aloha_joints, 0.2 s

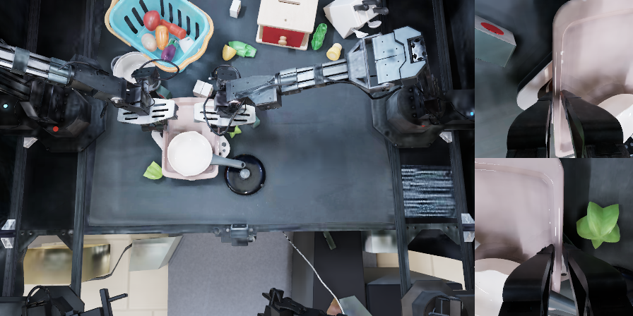R joints 2 29 -7 6 54 90, -50 55 49, -10 21 -97, -1 -98 -21, 6. L joints -5 -14 55 -9 32 -87, -48 198 52, -12 -27 -96, -1 -96 27, 5. Camera -304 5 1036, 18 0 -98, -1 -100 0
[-0.087, -0.249, 0.962, -0.162, 0.567, -1.515, 0.08, 0.043, 0.511, -0.116, 0.107, 0.939, 1.577, 0.09]

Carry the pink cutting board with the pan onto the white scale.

[-0.080, -0.233, 0.976, -0.179, 0.538, -1.492, 0.00, 0.047, 0.488, -0.111, 0.106, 0.933, 1.580, 0.00]
